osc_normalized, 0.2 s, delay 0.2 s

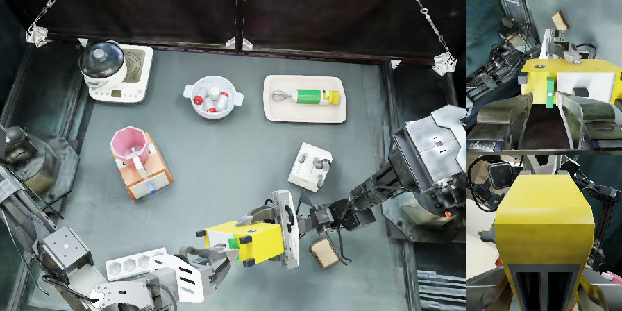R -154 -44 168, -33 91 25, 88 21 42, 48. L -195 -18 243, 41 -75 -53, 19 64 -75, 26. Camera -305 -25 877, 41 1 -91, 7 -100 2

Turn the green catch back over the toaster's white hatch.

[0.000, 0.000, 0.000, 0.000, 0.000, 0.000, 0.87, -0.002, 0.003, -0.001, 0.000, 0.000, 0.000, 0.12]
